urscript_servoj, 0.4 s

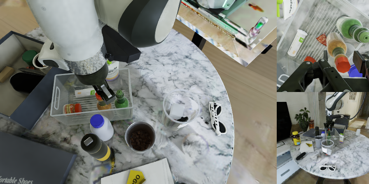R joints 10 35 -1 -96 1 132 12, 668 97 166, -3 -1 -100, 7 100 -1, 51. Camera 743 343 630, -30 -34 -89, -75 66 0
servoj([0.1660, 0.6083, -0.0242, -1.6767, 0.0223, 2.2956, 0.2030])
rq_move(109)

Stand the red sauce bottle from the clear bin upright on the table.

servoj([0.1673, 0.6323, -0.0234, -1.6596, 0.0227, 2.3265, 0.2051])
rq_move(226)
